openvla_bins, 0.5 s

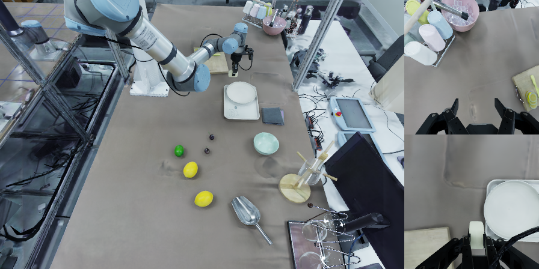R 215 -418 1413, 0 57 82, -4 82 -57, 28. L 218 -1092 1711, 7 68 73, -28 72 -64, 88. Camera 1005, 0 -57 -82

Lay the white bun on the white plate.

147 160 110 128 128 128 84 128 128 128 128 128 128 255
